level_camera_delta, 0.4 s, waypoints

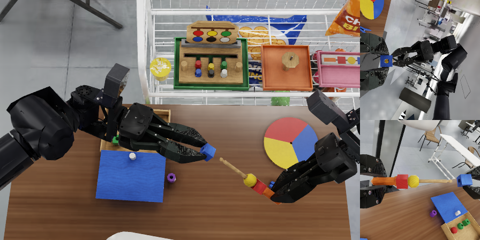R 194 857 117, -68 61 -40, 14 65 75, 16. L 44 803 194, 94 1 -35, -31 -43 -85, 22. Camera 1070, 0 95 31, 100 0 0

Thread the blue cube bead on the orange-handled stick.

R500500500500500500484 L512500498500500501478
